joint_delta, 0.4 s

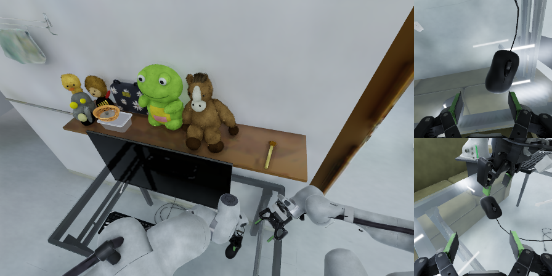R joints 87 -79 -115 -148 -31 127 -100, 295 -211 83, -38 83 -40, 91 42 0, 87. L joints -86 21 29 -131 -27 139 -7, 261 -37 60, -15 2 -99, -47 -88 5, 78. Camera -76 39 1141, 70 -2 -71, -6 -100 -3

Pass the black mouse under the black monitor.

R703456471632544457449501 L517417506397400577491500
